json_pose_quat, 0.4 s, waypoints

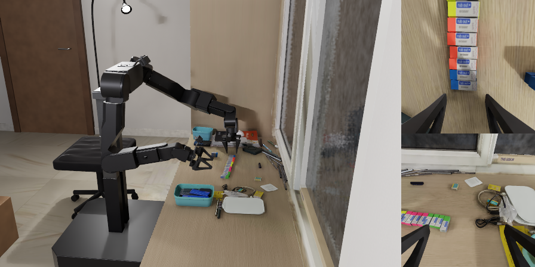R 446 -236 105, 94 -1 -34, 0 -100 3, 99. L 545 90 30, 6 -19 -98, -99 13 -9, 50. Camera 545 -1772 813, -9 94 -34, 100 9 0
{"right": {"position": [0.446, -0.236, 0.105], "rotation": [0.013, 0.818, 0.010, 0.575], "gripper": 0.099}, "left": {"position": [0.545, 0.090, 0.030], "rotation": [0.038, 0.652, -0.751, 0.092], "gripper": 0.050}}

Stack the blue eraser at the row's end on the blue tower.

{"right": {"position": [0.446, -0.238, 0.104]}, "left": {"position": [0.549, 0.081, 0.035], "rotation": [0.032, 0.650, -0.753, 0.096]}}
